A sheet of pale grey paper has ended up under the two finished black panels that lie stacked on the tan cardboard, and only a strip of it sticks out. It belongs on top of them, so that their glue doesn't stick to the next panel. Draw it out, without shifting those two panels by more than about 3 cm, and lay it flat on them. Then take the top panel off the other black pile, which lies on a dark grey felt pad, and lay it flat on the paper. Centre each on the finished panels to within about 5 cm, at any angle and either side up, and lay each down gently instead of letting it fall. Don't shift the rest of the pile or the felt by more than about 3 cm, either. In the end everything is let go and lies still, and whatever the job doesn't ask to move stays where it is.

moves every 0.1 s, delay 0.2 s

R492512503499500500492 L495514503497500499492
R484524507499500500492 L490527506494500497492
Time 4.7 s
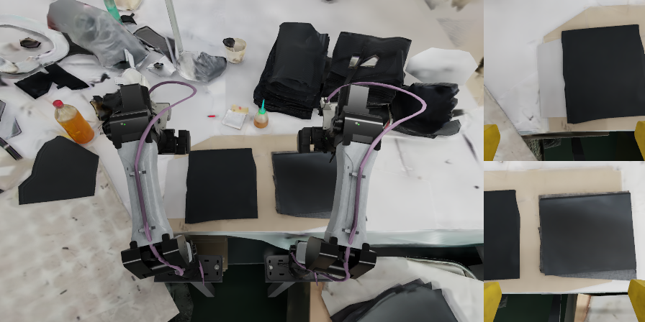C559 R559659361499588547600500502094 L451659361500590544600500501095

R477535509498500500495 L486538509492500496495
R482525508 L489529511495501497500
R485521510502503500491 L490528513496502497491
R484521512503504499491 L489528514497503496491
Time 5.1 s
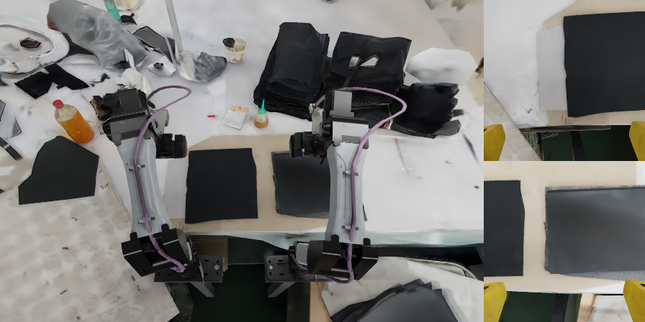C559 R552669362497591542600501506087 L447670361502594534600497504087

R479529512502503500495 L486535514495502495495
R484522510502503500500 L490529513496502496500
R485522511502504500492 L491529513496503496491
R483524513503504500492 L490529513497503496491
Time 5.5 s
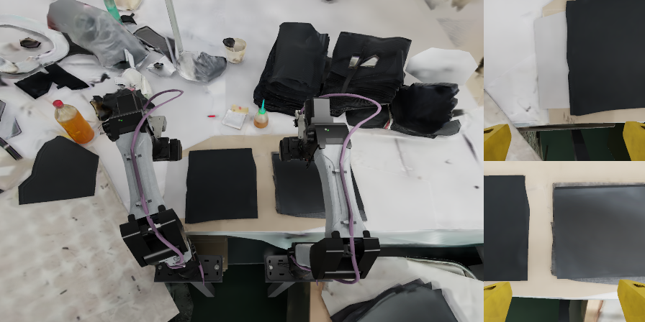C559 R545678364497591541600501506078 L443680363505596526600494504079

R478532513501503500495 L487536513495502495495
R484526510 L489530511495501496500
R484526513501503499491 L490530511495502495491
R483528514501503499491 L489531511495502495491
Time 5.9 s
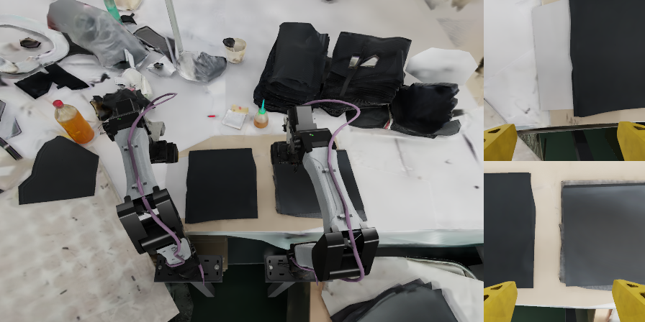C559 R539687367496591540600501506070 L439691366509598519599490504070

R478535514500502499495 L487538511494501495495
R484528511 L491532508495501495500
R484527511500503500492 L491532508495501495491
R482527512501503500492 L489532509495502495491
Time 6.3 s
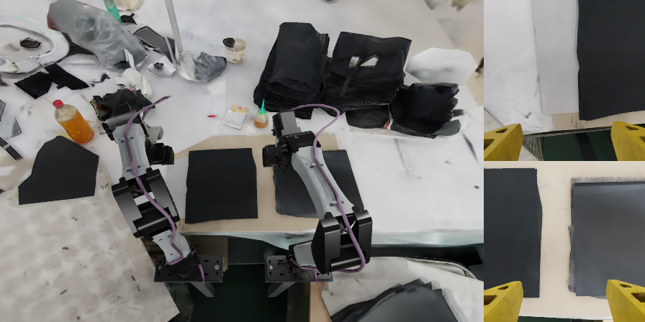C559 R532697370497592539600501507062 L435702368513599511599487505062

R478535513500503500495 L487538510493501494495
R483530509 L490530509494501495500
R483529510500503499491 L491527510496501496493
R482528512501503499491 L491525512498501497493
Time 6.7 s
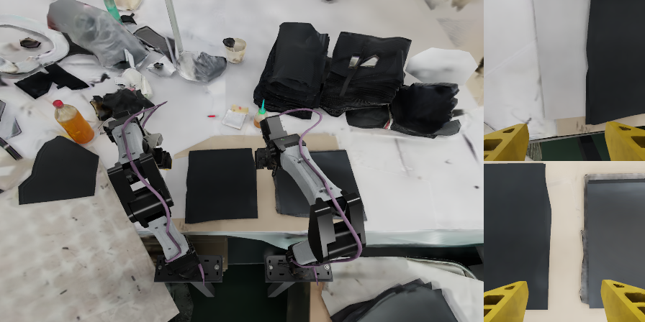C559 R526707372497593537600501507054 L432714369517598502598482506053

R477534512500502499495 L490531512497501497500
R483530508 L492527509497501497500
R484530508500502499491 L495527507
R484530509501502500492 L496527507
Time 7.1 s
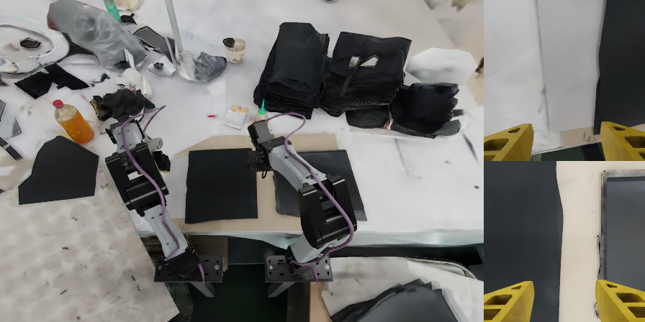C559 R519716375497593536600501507045 L430724372520598497598480506047

R480537510500502499500 L496532506
R485531506 L499530502
R486532505 L500535501
R488531506 L500536502
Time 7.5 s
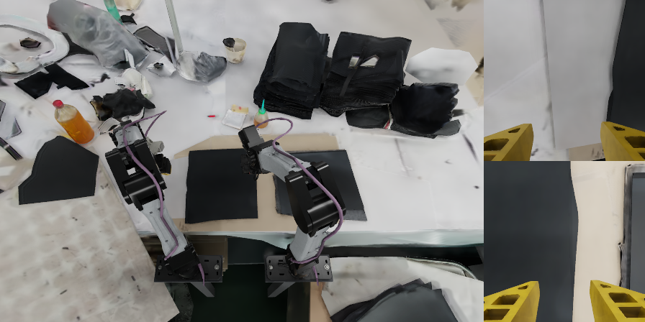C559 R514724378497594535600501507037 L429731374519598498598481505047

R488534505 L500538502
R492528502 L501530501
R494523501 L501517502
R495519502 L501507501
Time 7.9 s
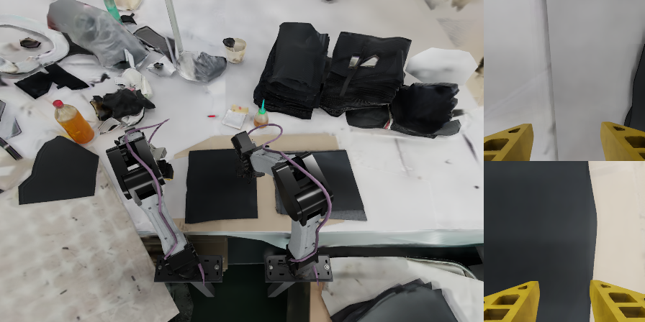C559 R509735379497594535600501506037 L429742374520598498598480505047

R495520500 L502503500
R497521498 L503503497
R498518497 L503503496
R499515497 L503503496
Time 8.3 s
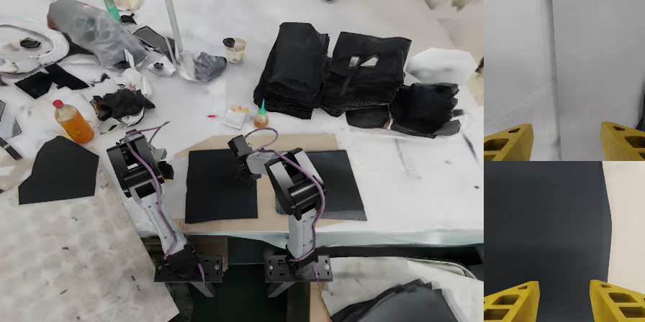C559 R507740380496593536600502506037 L428743375519598500598481505047

R499514497 L503503496
R500514496 L503503496
R500515496 L503503496
R501514495499501498500 L503502497
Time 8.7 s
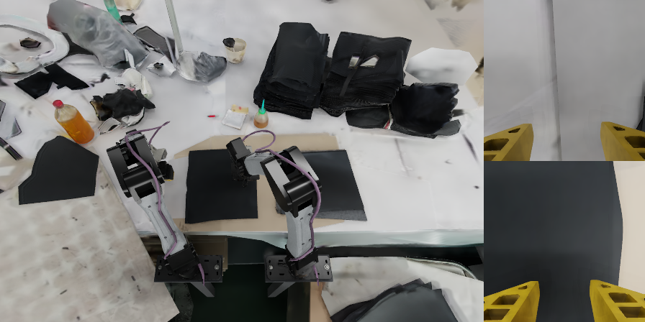C559 R506742381496593537600502506037 L428743375519598499598481505047

R502511495499501498500 L502500498
R503508495499501498500
R503507495498501498500
R503507494498501497500
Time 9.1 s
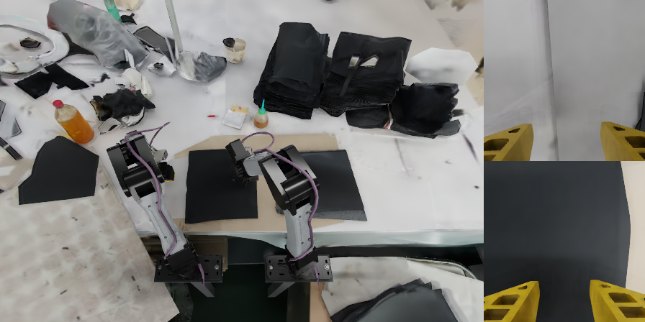C559 R505744381496593537600503506037 L429744374521598498598480505047

R503506494498501497500
R503505495
R503503497
R503501498
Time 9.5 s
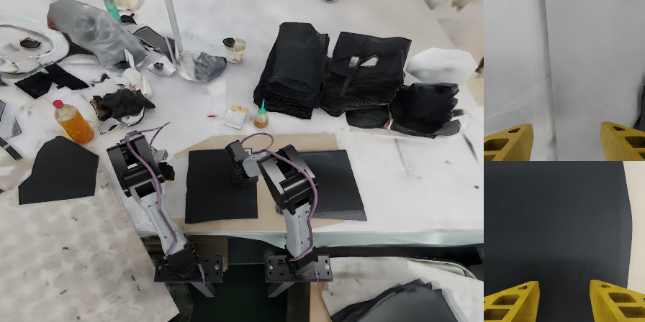C559 R506746380497593537600501505037 L429744374521598498598479505047

R502501498
hold
hold
hold
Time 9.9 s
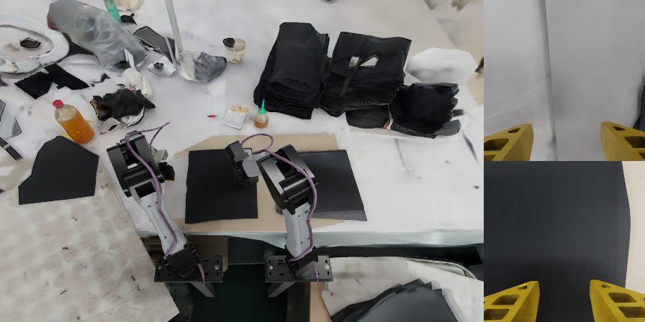C559 R506746380498593536600500505037 L429744374521598498598479505047

R500503500
R500505500
R500506501
R499507502
R498507503
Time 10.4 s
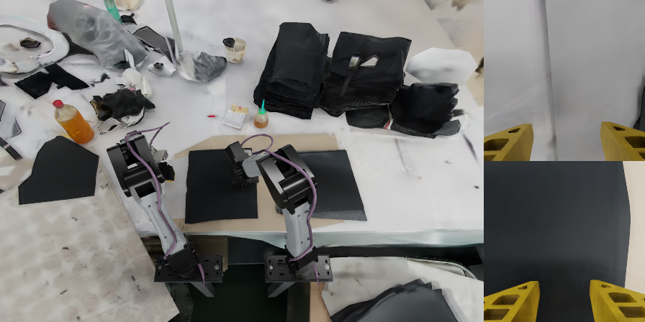C559 R507747379499594535600499505037 L429744374521598498598479505047

R498506504
R498506504
R497506504
R500500500500500500500
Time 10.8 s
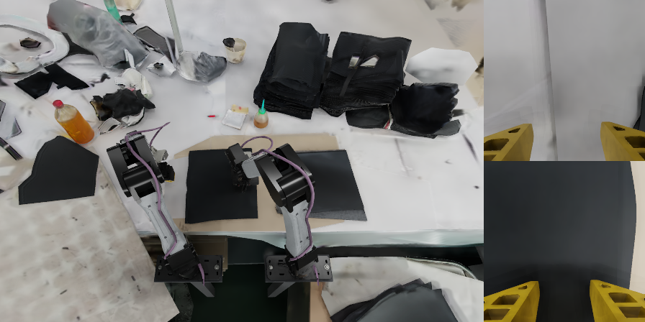C559 R507749379499594534600499505037 L429744374521598498598479505047

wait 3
L501502501
L503505501
L503506501
L505509501
L507511500
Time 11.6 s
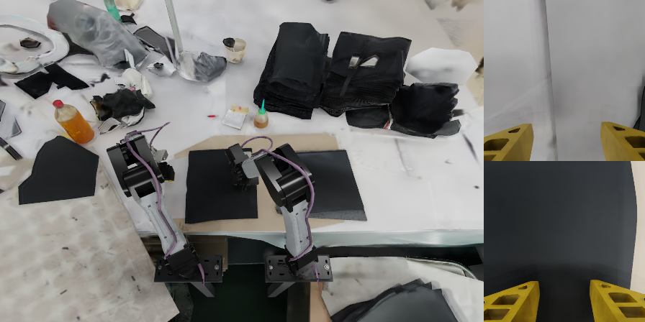C559 R507750379499594534600499505037 L429744374521598498598479505047

L508512499
L508513497
L509513498
L509511498
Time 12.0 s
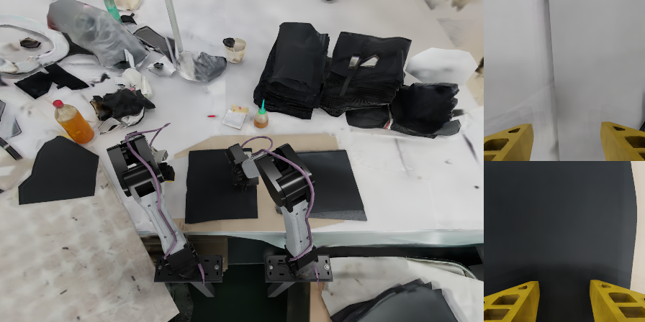C559 R507750379499594534600499505037 L429746374520598499598480505047

L508511499
L507511498
L506513498
L506513497
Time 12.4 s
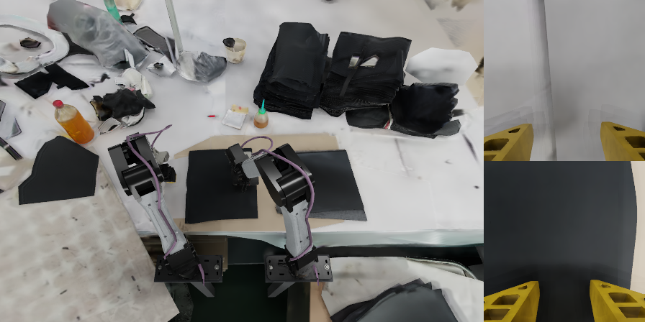C559 R507750379499594534600499505037 L430748375520598499598480505047

L506513498
L506513498
L506513498
L507513498
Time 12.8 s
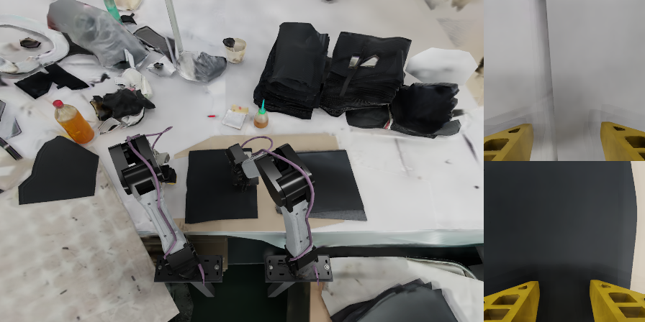C559 R507750379499594534600499505037 L430750374520598499598480505047

L500500500500500500500
hold
L500499500
L502499502
R500502500 L505500502
R500504500 L508500502
R500504499 L507500502
R501505499 L509500501
R501507498 L511501501
R501507498 L511501501
R501507498 L512501500
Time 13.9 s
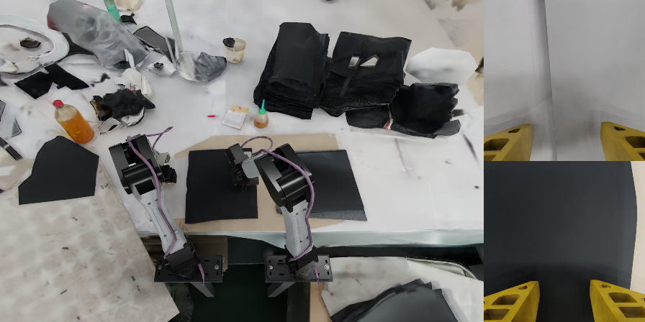C559 R507750379499594534600499505037 L430750375520598499598480505047

R501507498 L515501499
R501507498 L514501499
R501507498 L513501499
R501507498 L511501498
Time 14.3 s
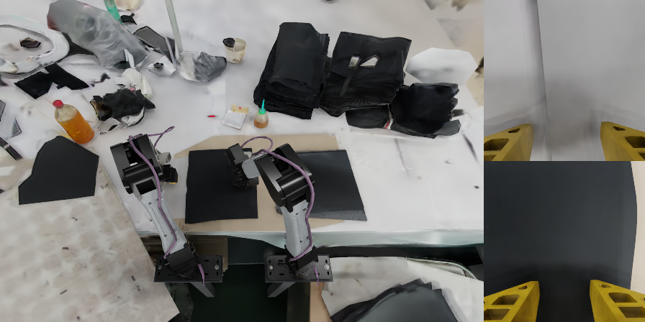C559 R507750379499594535600499505037 L431751375519598499598481505047

R501507498 L510501498
R501506498 L510501498
R501506498 L510501498
R501506498 L509501498
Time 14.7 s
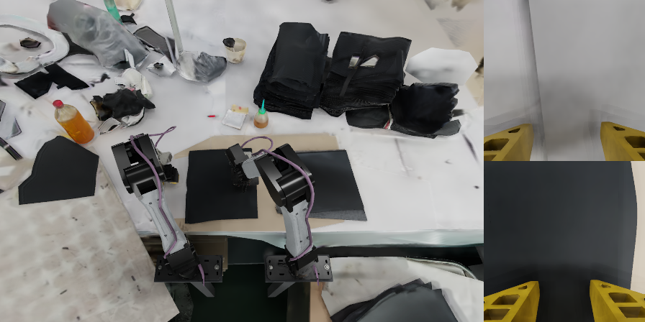C559 R507750379499594535600499505037 L432751375519598499598481506047

R501506498 L507501497
R501506498 L504500497
R501507498 L503501497
R501507498 L503501497
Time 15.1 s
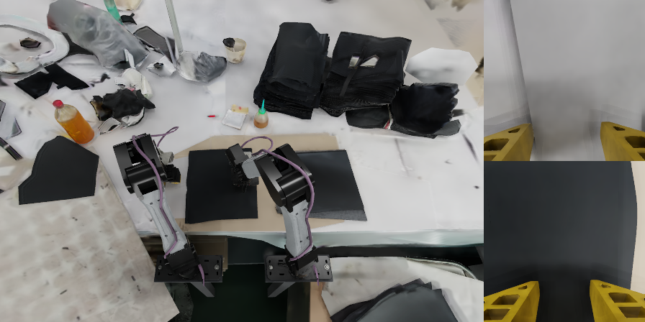C559 R507750379499594535600499505037 L433751376519598500598481505047

R501507498 L504497497
R501507498 L505493497
R501508498 L507488497
R501508498 L507483497
R501508498 L509478498
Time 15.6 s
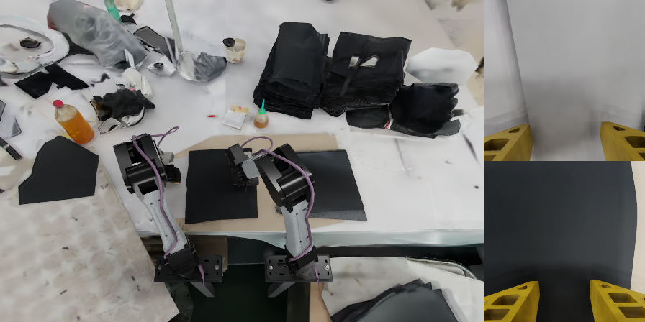C559 R507750379499594535600499505037 L434751376519598500598481505047

R501508498 L511474497
R501508498 L514473497
R501508498 L516474497
R501508498 L518475497498500497500
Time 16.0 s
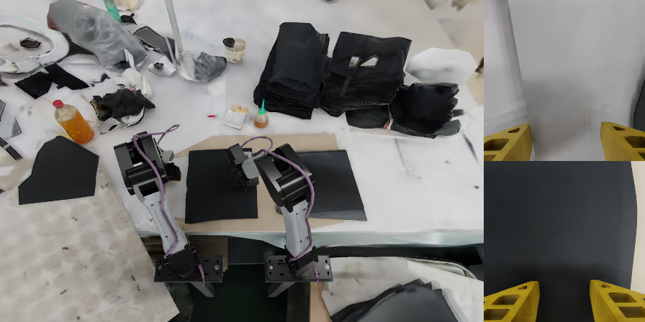C559 R507750379499594535600499505037 L434746376517598501598483505047

R501508498 L519477497498500497500
R501508498 L521478497498500496500
R501508498 L522479497498500496500
R501508498 L514479499
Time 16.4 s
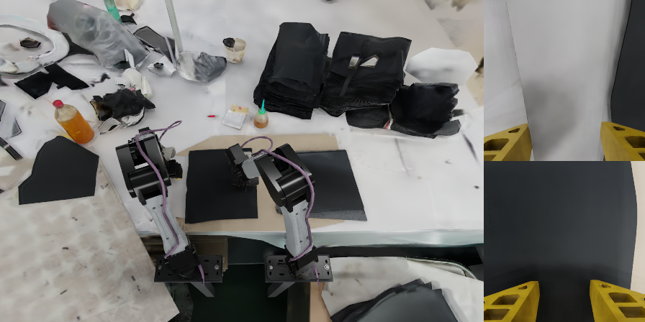C559 R507750379499594535600499505037 L439741376519598499598481504047

R501508498 L509479501501498499500
R501508498 L506483502501499495500
R501508498 L504487503501499491500
R501508498 L502490504501499488495
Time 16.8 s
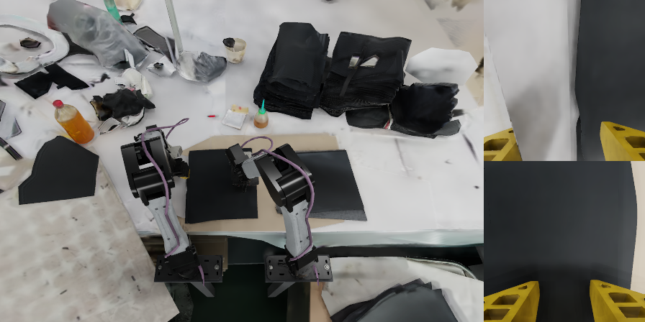C559 R507750379499594535600499505037 L445738375523597498597478504047

R501508498 L501493506502500487495
R501508498 L498498504502500486489
R501508498 L497503501501500484491
R501508498 L495503501500501486485
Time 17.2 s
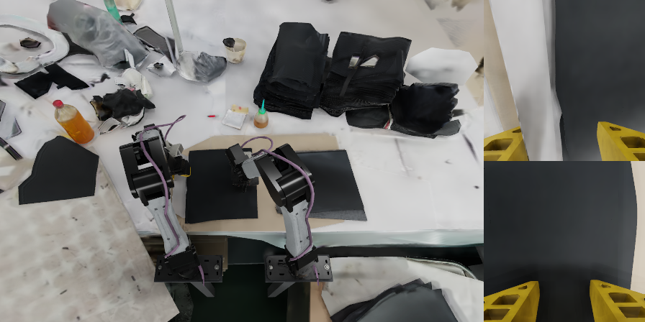C559 R507750379499594535600499505037 L447736376532595499594468505041

R501508498 L494502503501501488489
R501508498 L493501503501501492483
R501508498 L492501502501501494488
R501508498 L490501501501501495482
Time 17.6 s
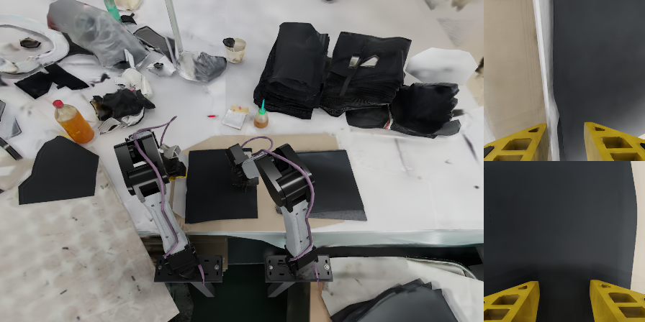C559 R507750379499594535600499505037 L447739376545589499589455505019

R501508498 L488502501501501496487
R501509498 L494500500500501495500
R501509497 L501498498499501495500
R501509497 L502496498499501496500
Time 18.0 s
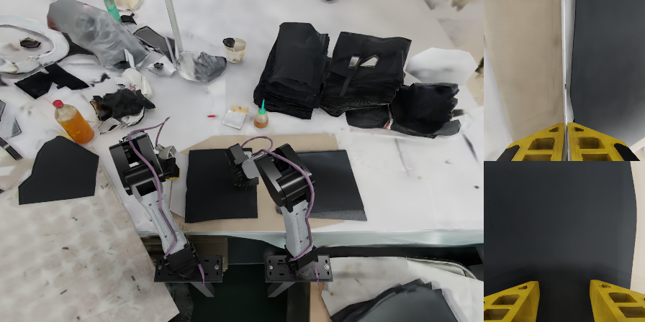C559 R507750379499594535600499505037 L442740376546589501589454505001

R501508497 L502497498499500496500
R501508497 L502497498499500496500
R501508497 L502497498499500496500
R501509497 L502497499499500496500
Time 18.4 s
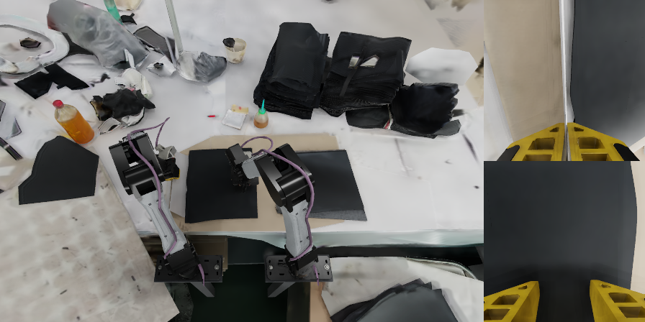C559 R507750379499594535600499505037 L442740376546589501588454504001

R501508497 L503497499499500496500
R501508497 L503497499499500497500
R501508497 L504497498
R501508497 L503498498
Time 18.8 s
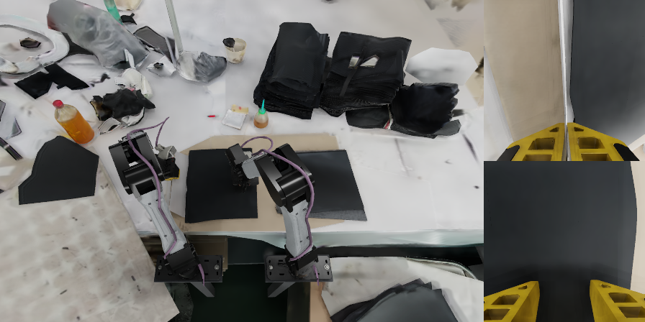C559 R507750379499594535600499504037 L442740376548588500588452504001

R501509497 L502498498
R501508497 L502498498
R501508497 L502498499
R501509497 L502499499
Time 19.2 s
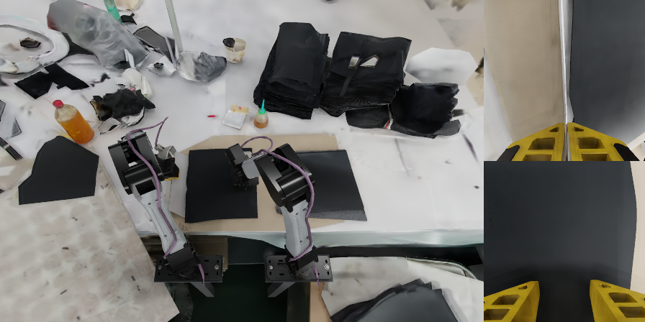C559 R507750379499594535600499504037 L442740376549587501587451504001

R501508497 L501499499
R501508497 L501499499
R501508497 L501499499
R501508497
R501509497
R501509497
R501508497
R501508497
R501508497 L490491499
R501508497 L479483498
R501509497 L470476498
R501510496 L462475497
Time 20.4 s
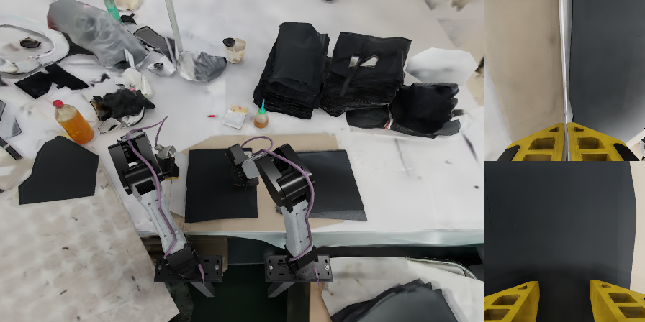C559 R507749379499593536600499504037 L442737376551586500586450504001

R501512495 L458474497500501503500
R502513494 L459473496501502504500
R502513493497500499500 L463470496501502505500
R503512493497500499500 L467470496501503505500
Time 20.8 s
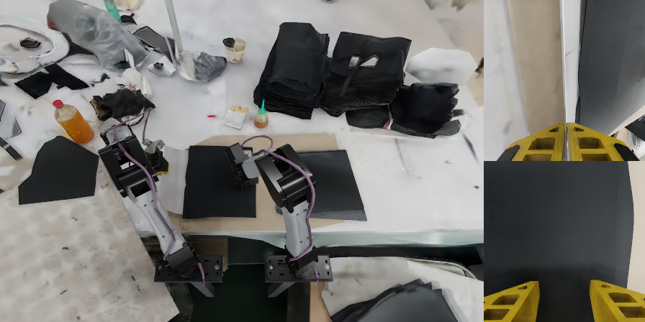C559 R506749380498593537600500504037 L433726377554584502584446506001

R502509494 L473469497502503506500
R503510492497499499500 L476465497503503506500
R504511491496499498500 L486462495504502506500
R505511490495499498500 L494458495505502507500
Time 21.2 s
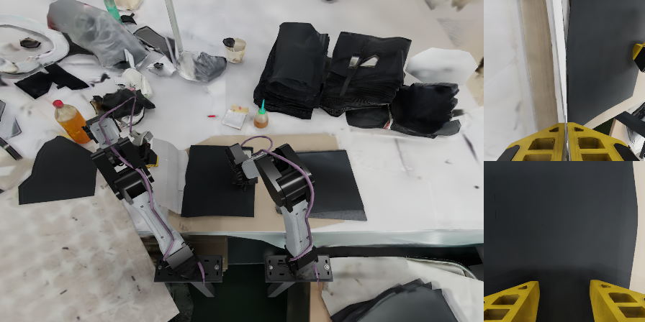C559 R505749381497592539600501504037 L427715377555583504583445505001

R506512489495499497500 L501454495506502507500
R506512489495499498500 L505445496508502509500
R506512489495499498500 L503456496506502508500
R505508490496499498500 L501473494503501507500
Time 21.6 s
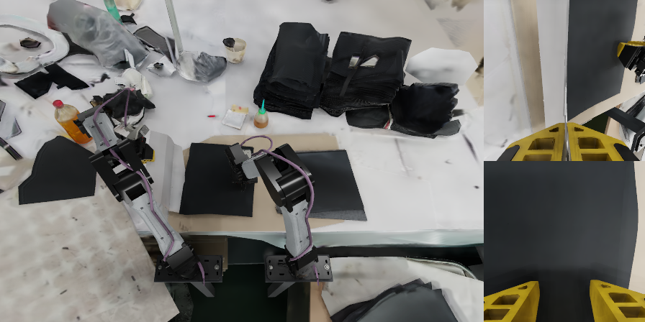C559 R506750381498592539600501504037 L428703377555583509583445502001

R505508490496499498500 L499491492498501505500
R504508491496499498500 L496499491496501504500
R504507491496499498500 L496500492497501505500
R505507491496500498500 L496500492497501505500
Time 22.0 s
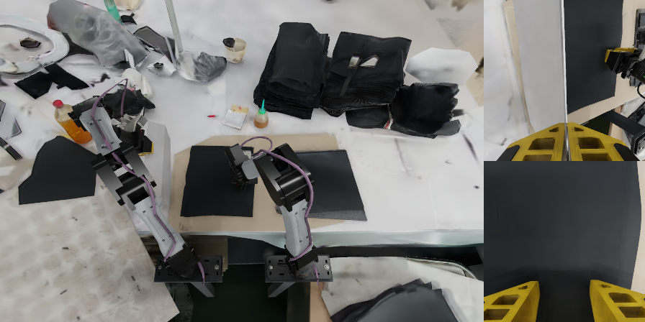C559 R506750381497592539600501504037 L429696378553583513584446499001

R504507491496499498500 L495500492497501505500
R504507491496499498500 L496500492497501505500
R505507491495500498500 L497499493498501504500
R504507491495499498500 L498498495498500502500
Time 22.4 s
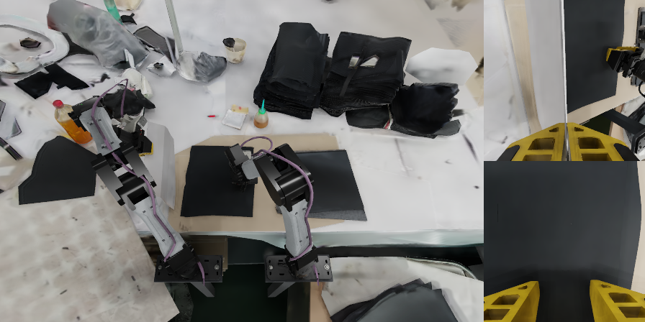C559 R506750381497592539600501504037 L429697378552584512585447499001

R504507491496499498500 L499499497
R504507491496499498500
R504507491496499498500
R504507491496499498500
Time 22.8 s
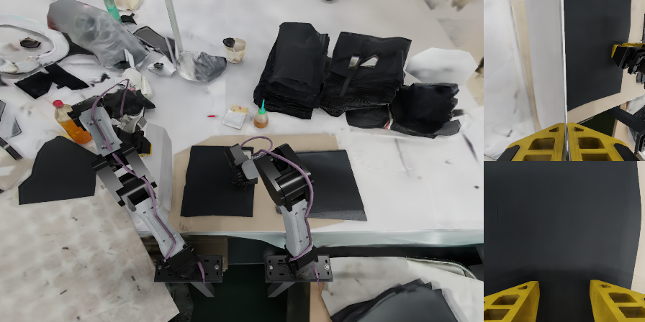C559 R506750381497592539600501504037 L428696376550586511587450499001

R504507491496499498500
R505493491496499498500 L516497503500502497500
R506479491495499498500 L530494507500503495500
R508465491495499498500 L543491510500504493500
R505465494497499499500 L537490508501503493500
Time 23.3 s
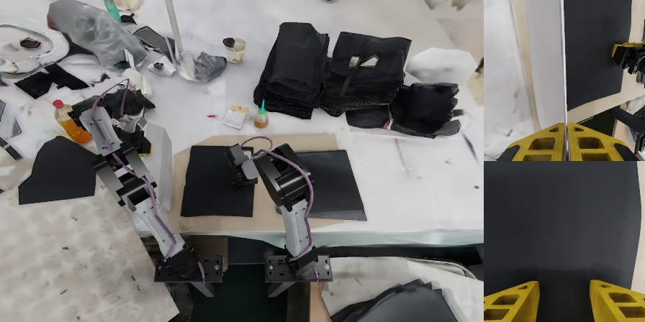C559 R506750380498593537600500504037 L430696377550586509587450498001

R505460504 L537488508502501492500
R507458511505499504500 L539488508502501492500
R512455513506499504500 L545488510501501491500
R508461514507499505500 L537490510502501492500
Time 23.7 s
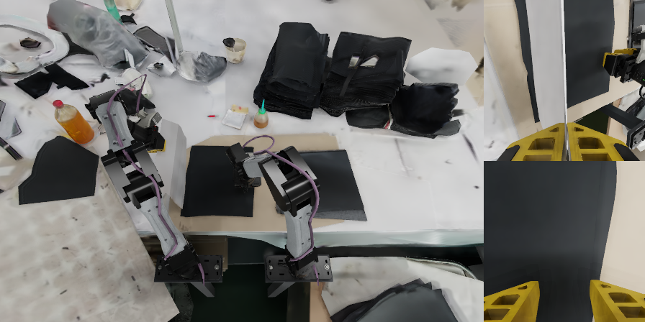C559 R511745374503596529600495505037 L441694380554584507584446495001

R516469511506498504500 L538491509502501492500
R524478508506497504500 L539493508501500492500
R535481506505497504500 L544493509502500492500
R523481509507497504500 L535493511503500494500
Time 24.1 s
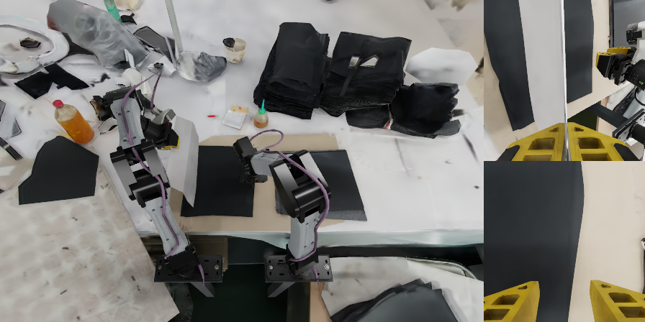C559 R517739375502595530600496504037 L453693381559581503581442494001

R518481514509496505500 L535495512504499494500
R518483516510495505500 L535498514504497495500
R524485515509495505500 L541500514504497495500
R518483518510497504500 L532500519507498496500
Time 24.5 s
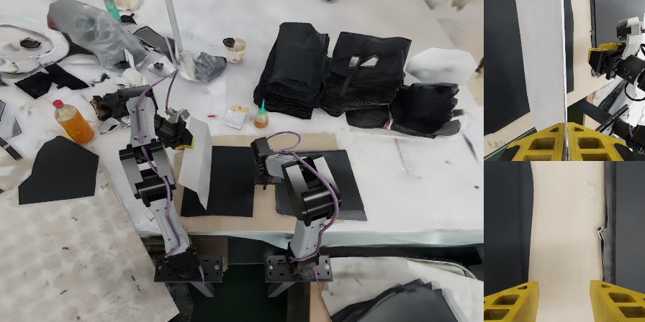C559 R527739373502596528600497503037 L464691380562578497578438495001

R512487519510496504500 L532501524510498496500
R509492520511496504500 L534503527511497496500
R512497519510496504500 L540505526511497496500
R510495519509497503500 L533503527513498496500
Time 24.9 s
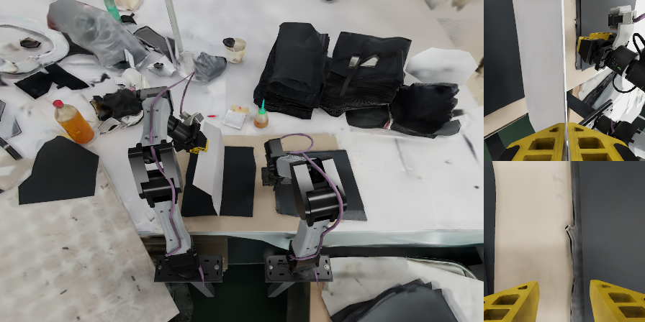C559 R535741373501596528600498504037 L476691377565575490576435502001

R503492519509497503500 L534503529513497495500
R496490518509497503500 L537503530513496494500
R495489516508498503500 L542505529512497494500
R495489515507498503500 L532513529512498494500
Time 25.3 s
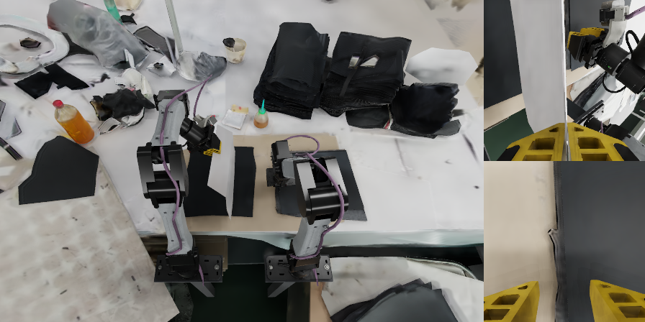C559 R539742374500595530600498505037 L487693376566574487575434505001

R496489515507498502500 L517522530513498493500
R497489514506499502500 L492527532514497494500
R497490512505499501500 L475529533515497495500
R498491509504500501500 L472525534516498496500
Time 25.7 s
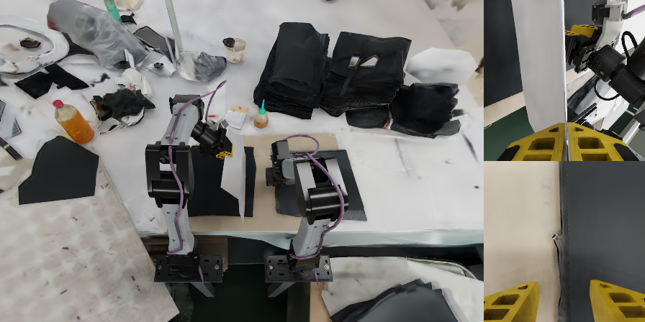C559 R538742375499595532600500506037 L495697375567572484574433508001

R499492508504500501500 L469529532516500496500
R500493506 L469533529515502497500
R500495504 L470532528514503497500
R501497502 L469537526513503498500
